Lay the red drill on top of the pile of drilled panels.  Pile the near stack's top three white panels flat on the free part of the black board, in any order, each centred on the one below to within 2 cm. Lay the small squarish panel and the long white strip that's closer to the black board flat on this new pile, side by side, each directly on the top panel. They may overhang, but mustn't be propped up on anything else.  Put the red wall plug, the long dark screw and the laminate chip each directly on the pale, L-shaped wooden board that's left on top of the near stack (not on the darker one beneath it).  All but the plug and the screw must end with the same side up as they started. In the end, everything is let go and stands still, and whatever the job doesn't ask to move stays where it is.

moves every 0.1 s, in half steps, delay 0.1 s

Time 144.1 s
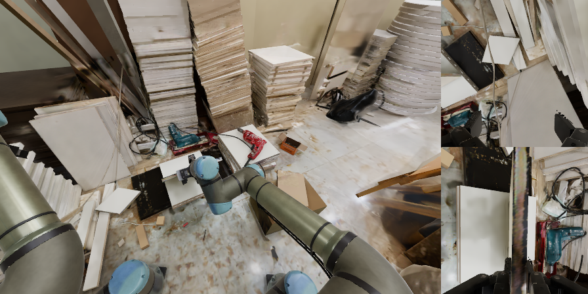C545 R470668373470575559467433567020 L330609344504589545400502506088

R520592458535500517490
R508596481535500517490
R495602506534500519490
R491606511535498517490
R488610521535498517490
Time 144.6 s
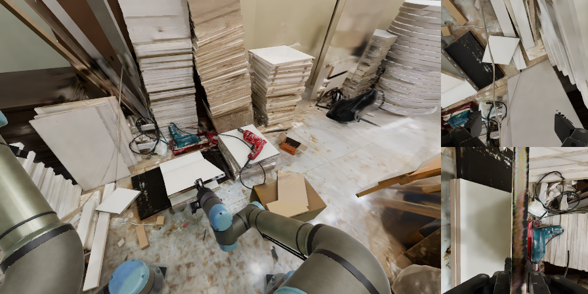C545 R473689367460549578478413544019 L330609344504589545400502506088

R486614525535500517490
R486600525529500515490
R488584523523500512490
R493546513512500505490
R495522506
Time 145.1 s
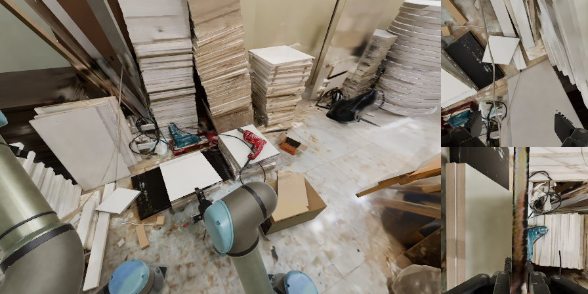C545 R470710372456524586489403522019 L330609344504589545400502506088

hold
hold
hold
hold
R498518500496500498514
R500534500490500495513
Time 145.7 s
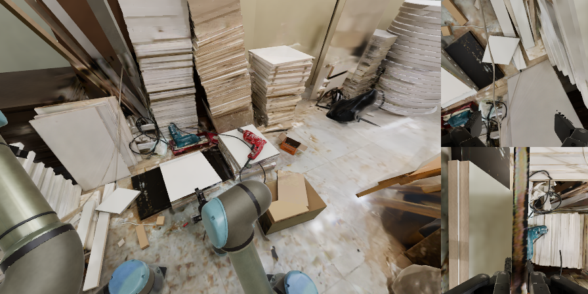C545 R470712372456524587489403521019 L330609344504589545400502506088

R500554500487500493525
R502560498485500493520
R500564498487500493511
R502564498486500495500
R500554500490500495500
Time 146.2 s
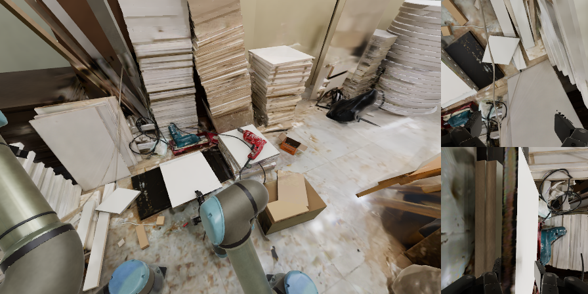C545 R470723372457534584484406531044 L330609344504589545400502506088

R500546500492500495500
R509524485
R517512467
R519490466
R512474475
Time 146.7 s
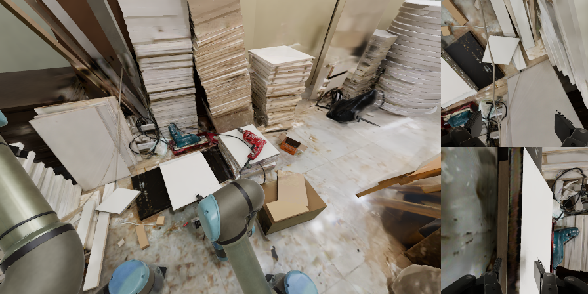C545 R471730369458539582482408534044 L330609344504589545400502506088

R502470498
R493478513
R485490529
R485496533
R485502535
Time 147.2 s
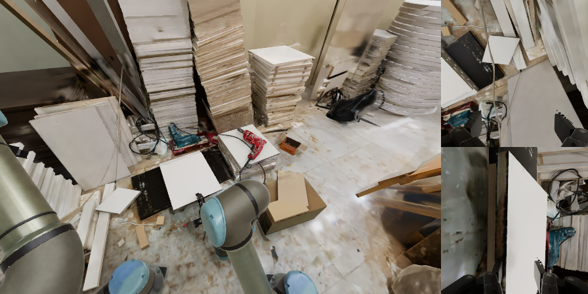C545 R471725370458539582482408534044 L330609344504589545400502506088

R485502533
R485504531
R485504531
R492506519
R497506508
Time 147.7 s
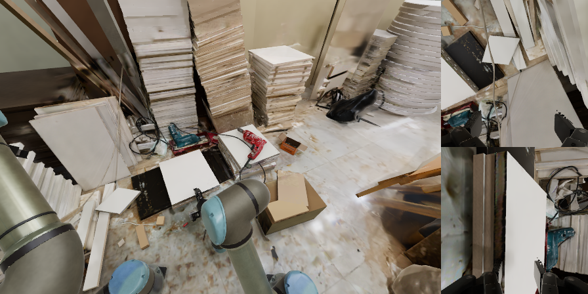C545 R467724377458538582482408534044 L330609344504589545400502506088

R502506498
R500504498
R500504498
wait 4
R501488484
R503476468
R497476446487496493500
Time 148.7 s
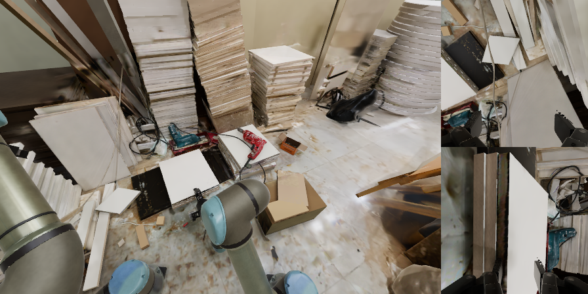C545 R467724376458539582482408535044 L330609344504589545400502506088

R490486437473494484500
R480504428454490470500
R474518427447488463500
R470524427441486461494
R470526427443486463494
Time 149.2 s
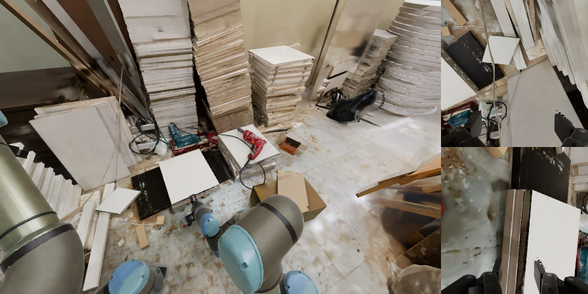C545 R464725361465569563462428558044 L330609344504589545400502506088

R470524429443486461491
R472524427443486461500
R472522429443488461495
R472524429443488463500
R477520444452490470500
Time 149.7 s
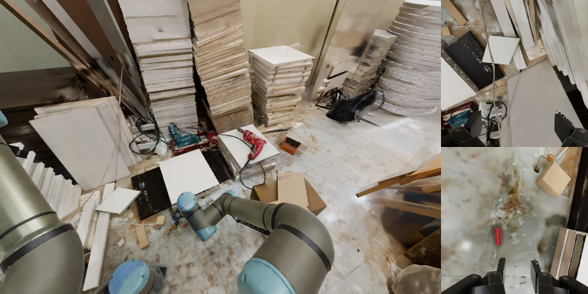C545 R458732344487597521439476576034 L330609344504589545400502506088

R482516456464492477500
R492508477483496488500
R495502492494498495500
hold
hold
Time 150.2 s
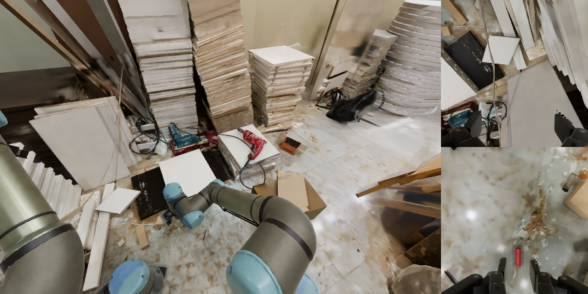C545 R455734337500600500434500575033 L330609344504589545400502506088

hold
R500520502500496500500
R502542504
R504556504500494500500
R506552505
R504542502
R502536500
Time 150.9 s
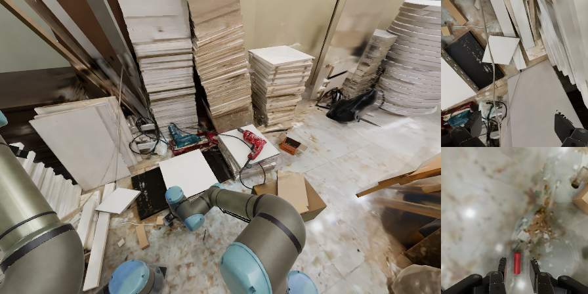C545 R455743338500600501432500573033 L330609344504589545400502506088

R500520500500498500467
R502508500500498500467
R502500500500500500467
R502502500498502500482
R500500500500502500492
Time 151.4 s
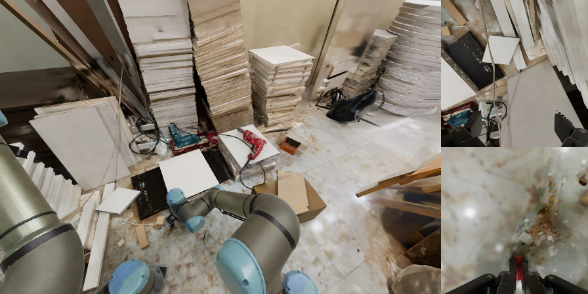C545 R455746338500600500431500573009 L330609344504589545400502506088

R500500500500500500492
R500486500500500500492
R500470500
R500448500
R500440502
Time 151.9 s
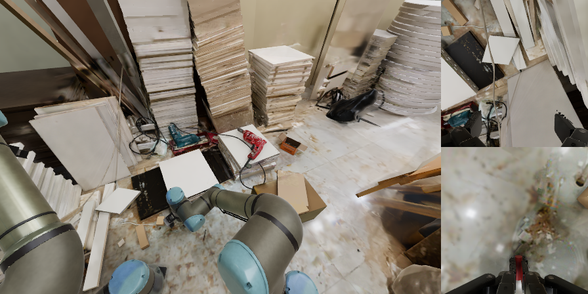C545 R455743337500600500432500573009 L330609344504589545400502506088

R500446502
R498458502
R498478500
R498490500
hold
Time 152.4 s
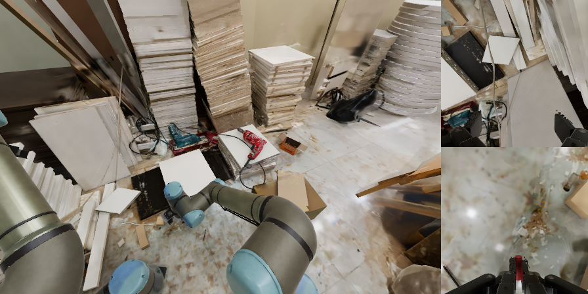C545 R455734338500600500432500573009 L330609344504589545400502506088

hold
R520488502500506500492
R542476506500512500492
R580456509500524500492
R601444511500530500492
R625430513500538500492
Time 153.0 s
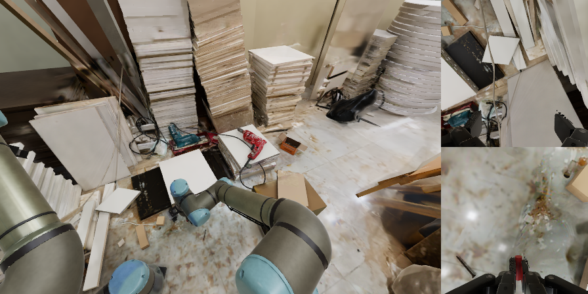C545 R464729339500600500439500579009 L330609344504589545400502506088

R631426514500540500492
R637422514500542500492
R637424514500542500492
R637424514500542500492
R637424514500542500492
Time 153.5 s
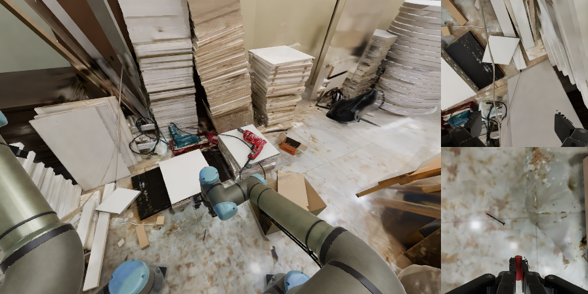C545 R495711342500600500467500595009 L330609344504589545400502506088

R637424514500542500492
R639428514500542500492
R641438513500542500492
R648448511500542500492
R652464509498542500492
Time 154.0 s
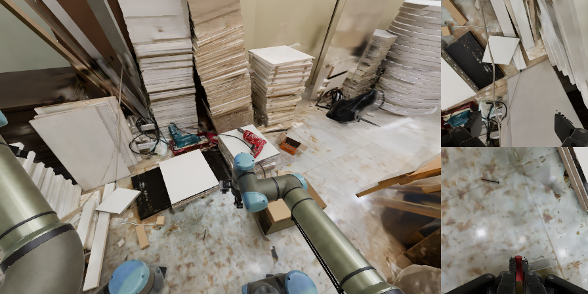C545 R527695345500600501500499600009 L330609344504589545400502506088

R654476508498542500492
R656490508500542500492
R656496506500542500492
R658500506500542500492
R656498506498542500492
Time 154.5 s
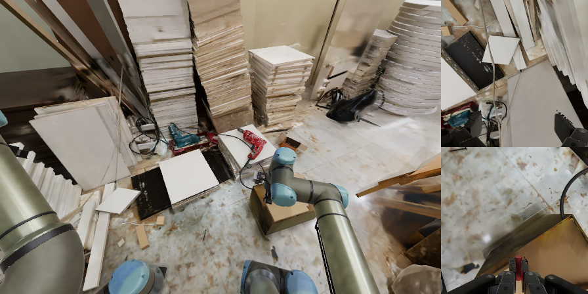C545 R562691348500600500534500594009 L330609344504589545400502506088

R636506506500536500492
R614514506500530500492
R572530504500518500492
R544542502498512500492
R516546499
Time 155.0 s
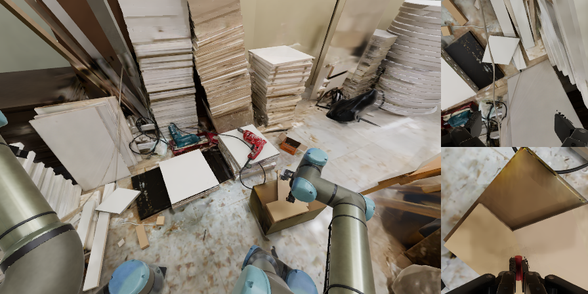C545 R588694349500600500555500583009 L330609344504589545400502506088

R510546499
R502528498
R502514498
hold
hold
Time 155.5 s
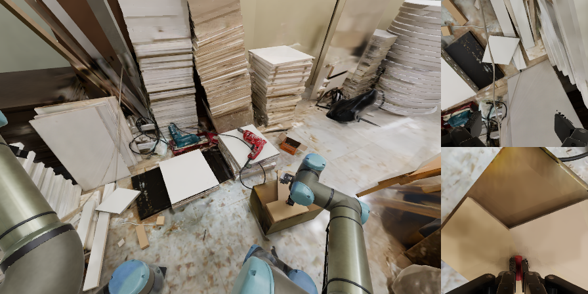C545 R590700349500600500556500583009 L330609344504589545400502506088

R500502498500500500520
R500502498500500500520
R500478500500500500520
R500452500500500500511
R475432506506494501500
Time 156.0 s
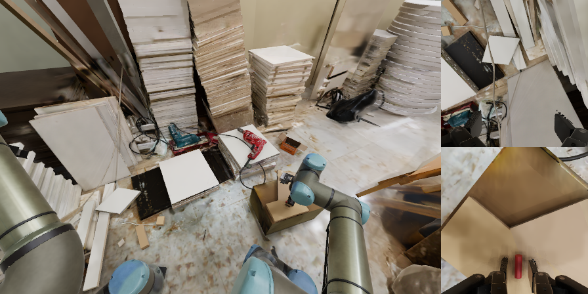C545 R590698349500600500556500583028 L330609344504589545400502506088

R449432512510488501500
R398450523520478502500
R367468528524470502500
R345480530528466502500
R347480531528466502500
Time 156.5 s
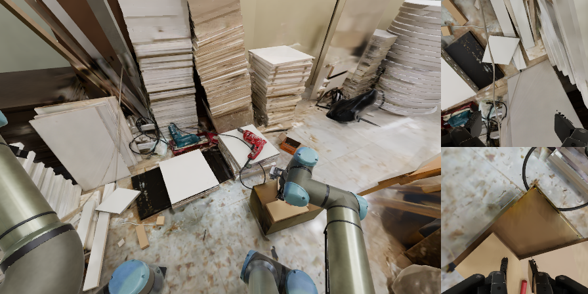C545 R571687353499599512544490589028 L330609344504589545400502506088

R345486528528466502500
R343490528528466502500
R343502522528464502500
R342508518528464502500
R342522512528464502505
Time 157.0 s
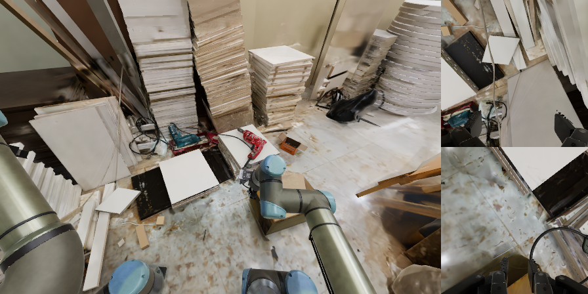C545 R535684359490594533518469593028 L330609344504589545400502506088

R342528510528466502505
R347538506526466502509
R347540502526466502505
R349544501526466502507
R349544501528466502500
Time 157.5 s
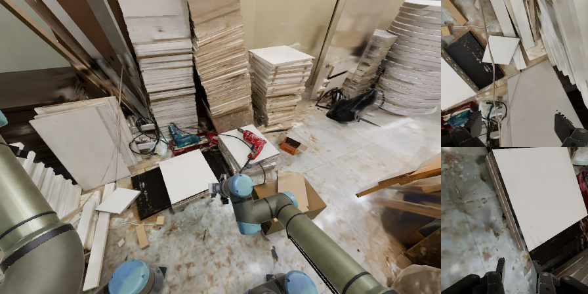C545 R500691361477585548494449586037 L330609344504589545400502506088

R347546500528466502507
R347546500528466502500
R347544500528466500507
R347542502528466500500
R347544500526466500507
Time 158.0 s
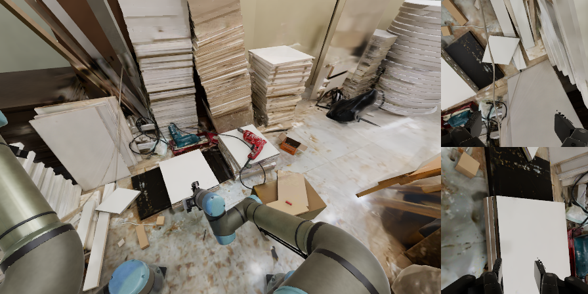C545 R465701362461572558473431568046 L330609344504589545400502506088

R347544500526468502500
R348540497522472502506
R346538494518476502500
R346536490512484501500
R346534488510488501500
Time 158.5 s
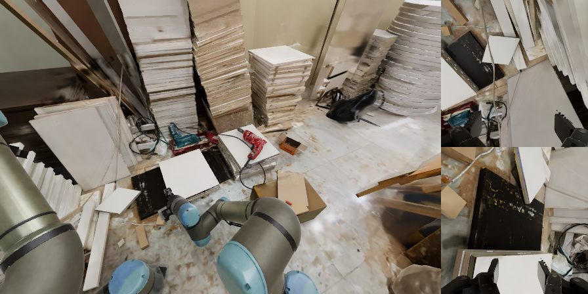C545 R429711362447561559461421547053 L330609344504589545400502506088

R345530484504494500500
R345528482
R345528482
R347528482
R355534481
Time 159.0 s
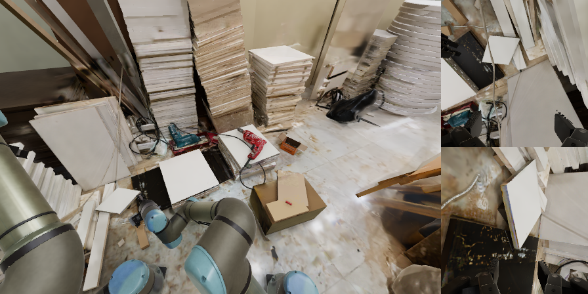C545 R394717358445559559460419543053 L330609344504589545400502506088

R363540480
R393558480
R417570481
R449568483
R463554487
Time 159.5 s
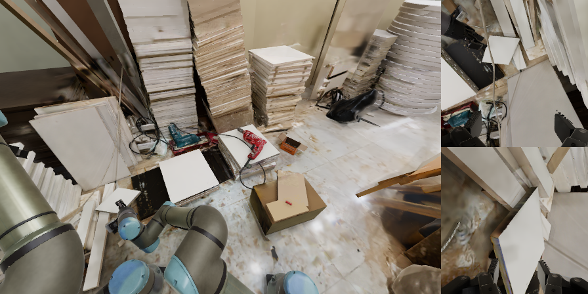C545 R368728354445559559460419543053 L330609344504589545400502506088

R485530493
R492514495
hold
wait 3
R497512506
R493526509
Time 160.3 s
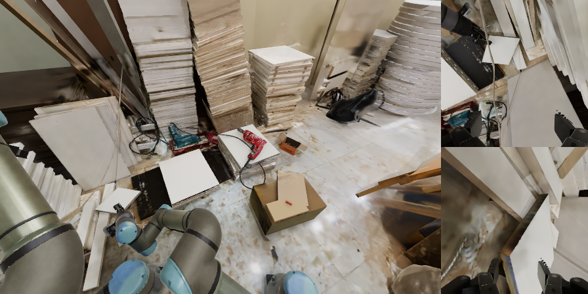C545 R364734353445559559460419543053 L330609344504589545400502506088

R486528517
R482522520
R480514524
R480510524
R480506524
